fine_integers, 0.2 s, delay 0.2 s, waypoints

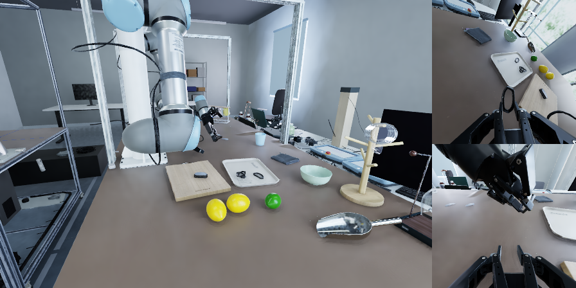R 329 -74 36, 81 13 -58, 16 -99 0, 42. L 413 -99 111, 12 -69 -71, -59 -62 51, 31. Camera 49 -1247 464, 29 91 -31, 95 -31 0
32886,-7404,3576,-27177,-2183,-14082,4224,41350,-9882,11127,23018,-7031,4442,3084

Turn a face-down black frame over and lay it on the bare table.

32849,-7434,3613,-27142,-2064,-14019,4188,41444,-10113,6453,26462,-3906,2374,19
